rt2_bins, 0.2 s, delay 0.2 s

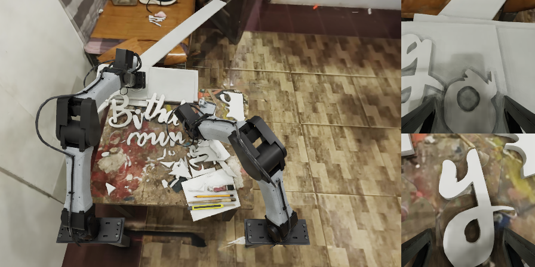R 410 -72 20, 61 -20 -77, -30 -95 1, 74. L 601 234 61, 61 1 -79, 1 -100 -1, 69. Camera -107 -44 883, 48 -1 -88, 1 -100 1

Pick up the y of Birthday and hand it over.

0 128 128 127 128 128 128 63 128 128 128 128 128 128 76
